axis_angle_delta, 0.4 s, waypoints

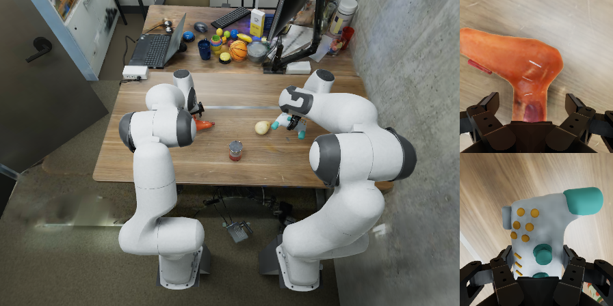R 551 -242 177, 6 14 -99, -93 38 0, 59. L 664 258 36, -1 0 -100, -41 91 0, 85. Camera -125 44 1156, 46 0 -89, 1 -100 1

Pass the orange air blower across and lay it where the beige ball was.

right position: 0.0 0.0 0.0; gripper: 1.9
left position: 1.1 0.1 -1.3; rotation: 0.04 -0.85 0.53 0.6; gripper: 8.5
